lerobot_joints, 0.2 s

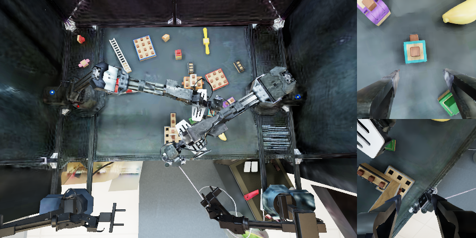R joints 30 23 -23 0 89 -4, -239 -62 173, 0 0 -100, -82 -57 0, 47. L joints -7 40 -24 -4 45 6, -87 -149 59, -10 -46 -88, -98 22 0, 53. Camera -310 -5 1035, 19 -1 -98, -1 -100 1
{"right_j1.pos": 30.0, "right_j2.pos": 22.7, "right_j3.pos": -22.6, "right_j4.pos": -0.4, "right_j5.pos": 88.6, "right_j6.pos": -4.0, "right_grip.pos": 72, "left_j1.pos": -6.6, "left_j2.pos": 40.2, "left_j3.pos": -23.8, "left_j4.pos": -3.5, "left_j5.pos": 44.9, "left_j6.pos": 6.1, "left_grip.pos": 82}

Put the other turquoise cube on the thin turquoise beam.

{"right_j1.pos": 30.5, "right_j2.pos": 22.5, "right_j3.pos": -22.3, "right_j4.pos": -0.7, "right_j5.pos": 88.2, "right_j6.pos": -3.6, "right_grip.pos": 74, "left_j1.pos": -6.7, "left_j2.pos": 40.0, "left_j3.pos": -25.1, "left_j4.pos": -3.3, "left_j5.pos": 45.4, "left_j6.pos": 6.2, "left_grip.pos": 82}
